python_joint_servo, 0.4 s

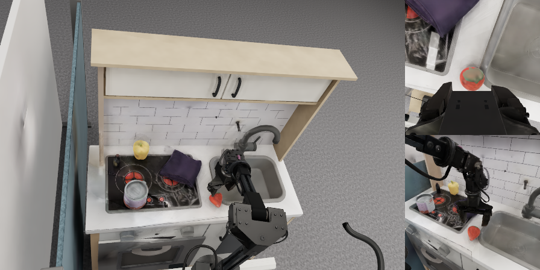R joints -14 -4 33 0 60 -32, 231 -78 135, 0 0 -100, 27 -96 0, 50. Camera -191 261 948, 58 -31 -76, -21 -95 22
arm.servo_j([-0.236, -0.078, 0.584, -0.002, 1.049, -0.551])
arm.gripper.move(0.050)

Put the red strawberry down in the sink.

arm.servo_j([-0.232, -0.051, 0.620, 0.002, 0.987, -0.548])
